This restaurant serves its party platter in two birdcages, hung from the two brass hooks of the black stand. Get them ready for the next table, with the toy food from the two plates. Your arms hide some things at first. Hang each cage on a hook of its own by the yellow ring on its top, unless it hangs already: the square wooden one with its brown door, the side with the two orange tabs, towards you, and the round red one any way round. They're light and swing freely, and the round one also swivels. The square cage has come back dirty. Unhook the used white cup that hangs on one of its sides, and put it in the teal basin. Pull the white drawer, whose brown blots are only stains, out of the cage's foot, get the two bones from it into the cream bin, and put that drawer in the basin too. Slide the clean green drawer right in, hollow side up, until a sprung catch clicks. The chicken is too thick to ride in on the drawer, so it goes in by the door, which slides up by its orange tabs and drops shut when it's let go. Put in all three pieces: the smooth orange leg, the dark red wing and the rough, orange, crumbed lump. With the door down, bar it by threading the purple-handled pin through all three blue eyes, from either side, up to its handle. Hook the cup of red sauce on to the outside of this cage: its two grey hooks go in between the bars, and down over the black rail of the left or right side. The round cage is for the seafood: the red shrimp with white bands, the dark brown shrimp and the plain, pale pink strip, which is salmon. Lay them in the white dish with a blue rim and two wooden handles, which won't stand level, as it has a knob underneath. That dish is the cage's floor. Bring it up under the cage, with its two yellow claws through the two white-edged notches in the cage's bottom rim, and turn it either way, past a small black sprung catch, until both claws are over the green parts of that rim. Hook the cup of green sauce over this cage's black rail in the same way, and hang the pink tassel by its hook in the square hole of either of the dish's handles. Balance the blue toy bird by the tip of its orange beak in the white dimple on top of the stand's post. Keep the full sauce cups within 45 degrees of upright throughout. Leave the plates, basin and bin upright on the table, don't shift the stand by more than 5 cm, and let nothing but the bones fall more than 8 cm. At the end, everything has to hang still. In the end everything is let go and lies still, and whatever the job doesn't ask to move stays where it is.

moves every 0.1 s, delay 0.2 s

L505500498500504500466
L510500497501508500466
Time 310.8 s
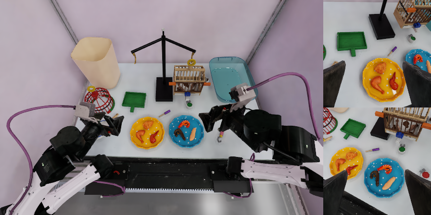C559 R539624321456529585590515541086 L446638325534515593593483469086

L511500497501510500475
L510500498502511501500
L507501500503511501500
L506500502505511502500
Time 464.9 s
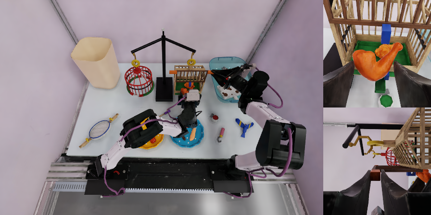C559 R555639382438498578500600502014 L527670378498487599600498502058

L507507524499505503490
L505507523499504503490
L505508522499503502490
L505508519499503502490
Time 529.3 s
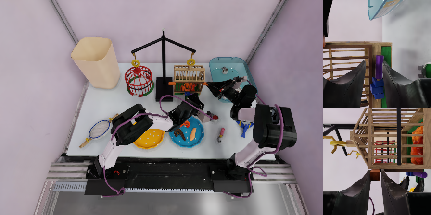C559 R554661383438499579500600502014 L544680375569518570497598478024

L498509489
L499506487
L500504489
L500502490
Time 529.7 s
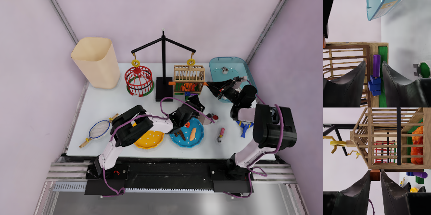C559 R554661383438499579500600502014 L544682372569519570495597478024

L500501491499500498500
L500501493
L500500494
L501499496
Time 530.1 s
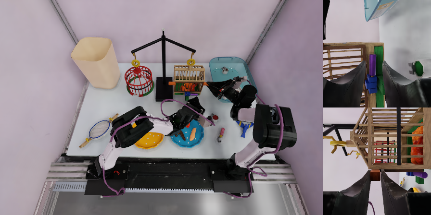C559 R554661383438499579500600502014 L544683369569521570494597477024

L500499496
L500499496
L500499496
L501500497
hold
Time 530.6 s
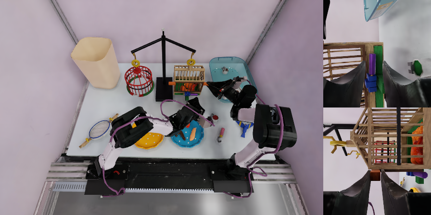C559 R554661383438499579500600502014 L544683369569520570494597477024

hold
hold
hold
L499502500
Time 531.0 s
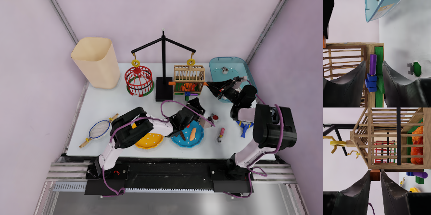C559 R554661383438499579500600502014 L544682368569519570496597477024

hold
hold
hold
hold
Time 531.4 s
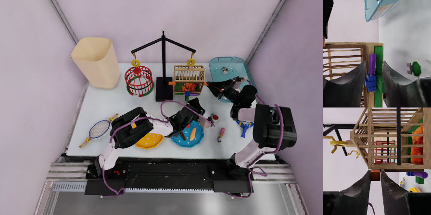C559 R554661383438499579500600502014 L544682368569519570496597477024

hold
R500500500500500500533 L497494499500499498500
R500500500500500500533 L493488498499497495500
R500500500500500500529 L483485493497495492500
L475481489495493489500
L467481485493492487500
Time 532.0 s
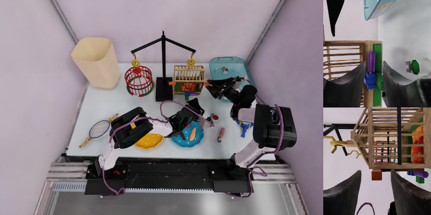C559 R554661383438498579500600502044 L542682368568520570497597476024

L463483483492491485500
L467487486492492487500
R502500497500499500500 L465490489492492487500
R503499495501499499500 L463492491491491488500
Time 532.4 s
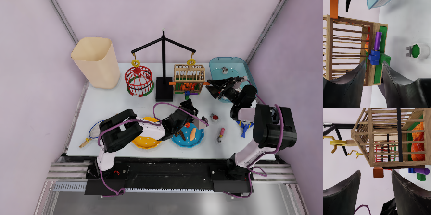C559 R554661383438498579500600502046 L532677363565517574509595470024

R504498493 L461495492490491488500
R505499488501497498500 L458494493489490488500
R505501482501496498500 L457495493489491488500
R505505480500496497500 L458500494488491491500
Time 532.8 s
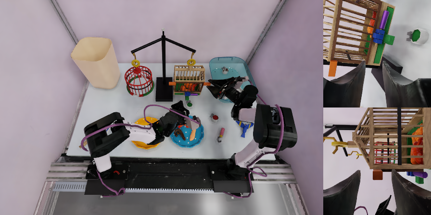C559 R556660382439498579500600503046 L521674358561516577522591464024

R505511478499496496500 L455503495487490492500
R505513477500495494500 L454506496486490493500
R506514477500495493500 L455509495486491495500
R506516478501494491500 L453510496485491495500
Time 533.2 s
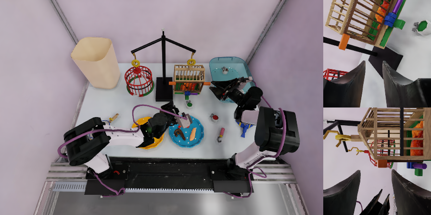C559 R559660379438497578504600507046 L509668355558514581537583459024

R504517479502493489500 L454511496484491495500
R502518480502493488500 L455514495484492496500
R500519481502492487510 L455514494483492496500
R498521481503492486510 L456515492483493496500
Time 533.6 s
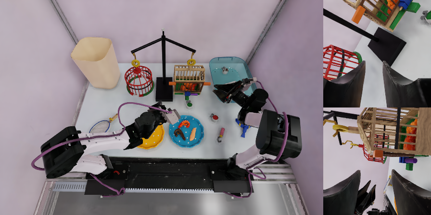C559 R562661374435499576513598512046 L494664354552515584551574456024

R497521482503492487507 L459517492483494496500
R498521483504492486500 L459516491482495495500
R498521482505491486500 L460517491481495495500
R498520483504492486500 L463518491481496496500
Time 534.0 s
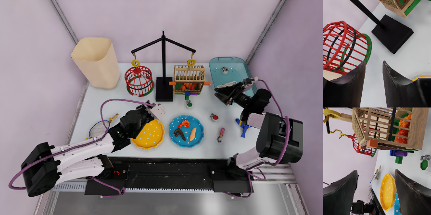C559 R563664371432503573526595520055 L480660353546517587563563455024

R497520483505491486500 L463516490481497495500
R497520484506491486500 L464514489481497494500
R497518485506491487500 L468511490482498494500
R498518486506492486500 L469504490482498492500
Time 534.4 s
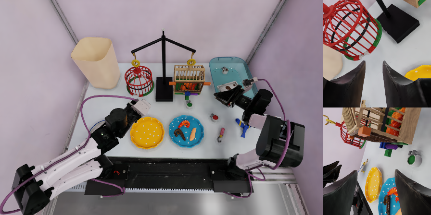C559 R564668367429508570538588528055 L467658351541521589573551454024

R498516485507491485500 L470499491483498491500
R499513487507492487500 L473499492484498492500
R499513487507491486500 L472499490484498491500
R499515486507491486500 L472500490483498490500
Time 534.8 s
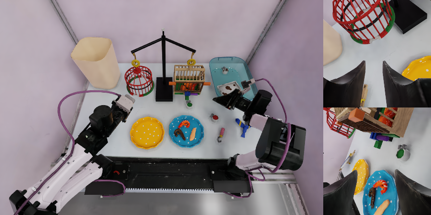C559 R564672365427513567549579537055 L453655350536525590582538457024

R498513486506491487500 L474500491484498491500
R498513486507491487500 L473498491485497490500
R498513486507491487500 L475497491485497489500
R499513487506491488500 L476497491486497489500
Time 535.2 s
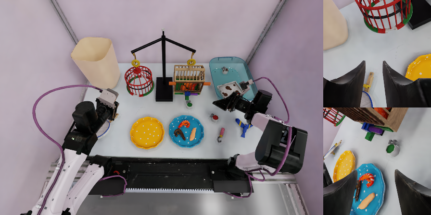C559 R565676363426519564558567547055 L440652349529529591589526463024

R500512487506491487500 L472495493487495489500
R501512488507491487500 L473495494487495489500
R501512488506492487500 L473497496487494489500
R502516487507491485500 L473497497488494489500
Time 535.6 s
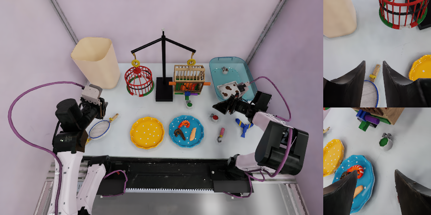C559 R565679360425524561563554556055 L428646347520532593595516473024

R504518487508491482500 L473496497489494489500
R507521487509490480500 L478496497491495491500
R508523486508489478500 L485497498493498493500
R510526485508488478500 L497502499494502495500
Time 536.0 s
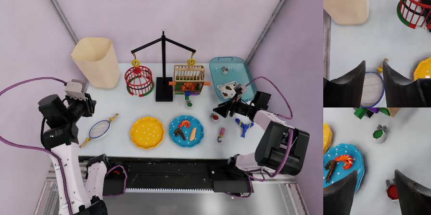C559 R567683358424530558566537566055 L416643346510537593599507487024

R511529485507487478500 L502505499494503496500
R512531485504487481500 L504504500495504497500
R511531485501488485500 L503503501496504497500
R508526486500490488500 L503504502496504497500
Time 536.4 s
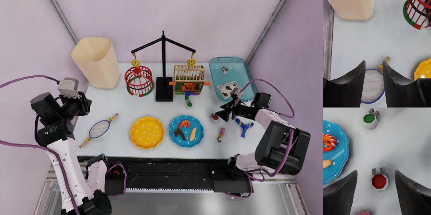C559 R570688357427540555564512576055 L413642345508539592599503490024

R504518488498493493500 L503504502496504497500
R501515488497494495500 L502503502497503498500
R500514489496495498500 L501503500
R501515489495496499500 L501502500
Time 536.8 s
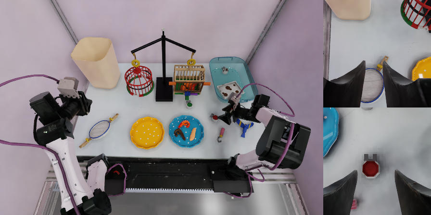C559 R574694355429548552559499581055 L414642346511540591599501488024

R501514490495496500500 L501499499
R500511490494497500500
R499510491494497501500
R499510490494498502500
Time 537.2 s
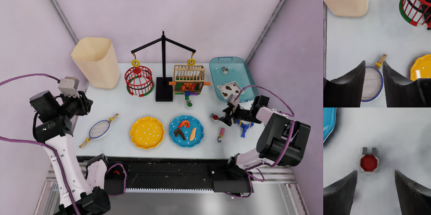C559 R576698354430551550556495583055 L414644346512543590599499487024

R498509490494499503500
R496508490493499503500
R494506490493499504500
R494505490493500504500
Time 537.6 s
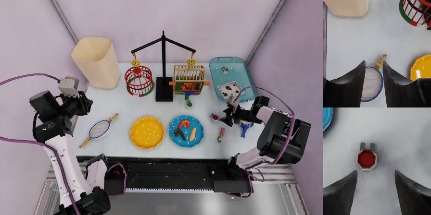C559 R577699355431553549554493584055 L414643346512543590599499486024

R493505490493500505500
R493505490493500505500
R493504491493500505500
R494503493495500504500
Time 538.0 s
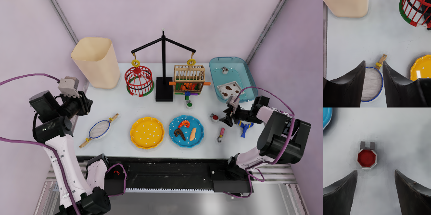C559 R577699354431553549554493584055 L414643346512542590599500487025

R496500496497500503500
R498498499
R498498500
R499498501
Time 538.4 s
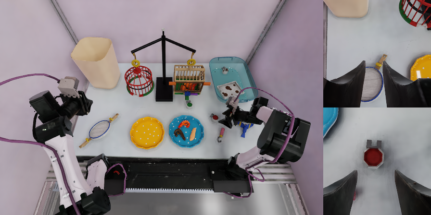C559 R576701352429554546554499584055 L414643346512542590599500487025

R499498502
R499498502
R499498502
R500498502
hold
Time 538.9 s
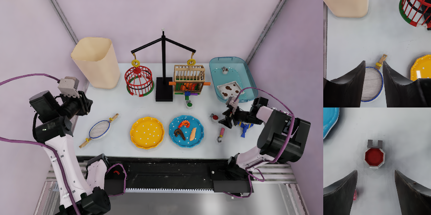C559 R576701352429554546554500584055 L414643346512542590599500487025

R497500501
R493502502
R490507503500502501500
R487512505501503500500
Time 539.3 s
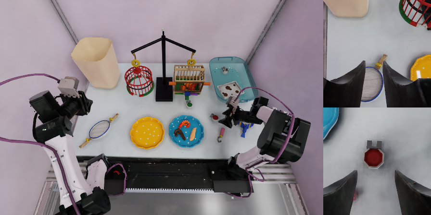C559 R576700352429553546554500584055 L414643346512542590599500487025

R484516504500504500500
R486516505501504500500
R491513508502505498500
R497510508502505497500
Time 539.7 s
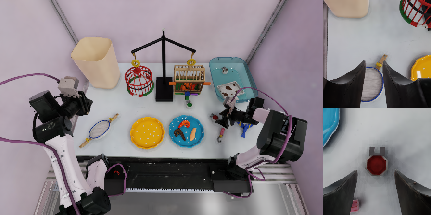C559 R572703353428552546555502583055 L414643346512542590599500487025

R498510506501504497500
R499511505501503496500
R499514503500503496500
R499516501499503496500
